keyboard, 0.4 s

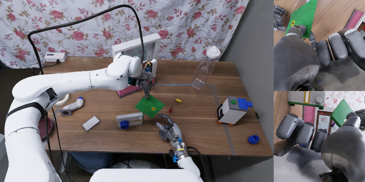R 126 832 414, -87 -32 37, -20 -45 -87, 65, tips -47 -130 235, -44 -209 236, -13 -144 135, 8 -147 132, 29 -154 129. L 65 719 493, -6 91 -41, 10 41 91, 8, tips -54 157 221, -55 171 221, -25 147 126, -5 153 128, 13 161 121. Camera 968, 1 81 59, 100 -2 0

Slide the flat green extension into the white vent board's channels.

R> a7 r8 s32 i4 e1 l16 z3 L> x8
